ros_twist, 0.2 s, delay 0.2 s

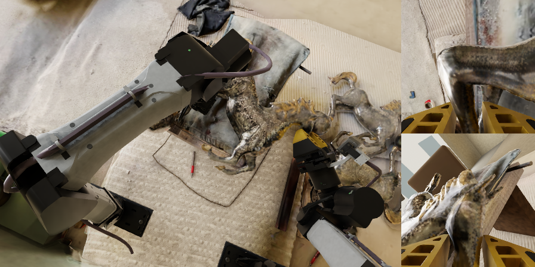R 365 -183 272, 78 63 -1, 47 -59 -66, 27. L 357 117 290, 30 27 -92, -14 -94 -32, 20. Camera 144 5 782, 24 10 -97, 37 -93 0

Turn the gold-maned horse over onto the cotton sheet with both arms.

right_twist: {linear: {x: 0.003, y: 0.053, z: 0.082}, angular: {x: 0.04, y: 0.04, z: -0.02}}
right_gripper: {position: 0.001}
left_twist: {linear: {x: -0.009, y: 0.058, z: 0.080}, angular: {x: 0.04, y: 0.07, z: -0.06}}
left_gripper: {position: 0.000}
